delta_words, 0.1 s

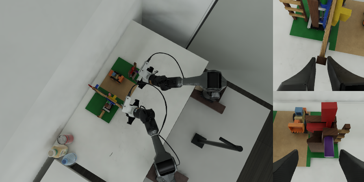R 18 1324 317, -58 73 36, 52 0 85, 68. L -50 1307 103, -48 86 17, 34 0 94, 18. Camera 1440, 0 99 17, 100 0 0

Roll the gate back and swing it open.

R right 0 tipaway 0 close 1 L left 1 up 2 tipaway 0 close 1
